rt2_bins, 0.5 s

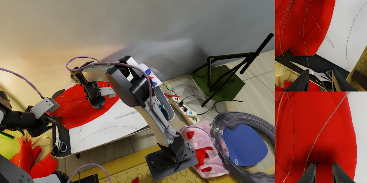R 344 36 29, -2 0 -100, -97 -25 2, 20. L 246 214 150, 25 -43 -87, -86 -50 1, 29. Camera -110 -15 693, 57 -20 -80, -33 -94 1

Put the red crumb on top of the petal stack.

0 114 105 193 97 121 128 131 128 128 128 128 128 128 173
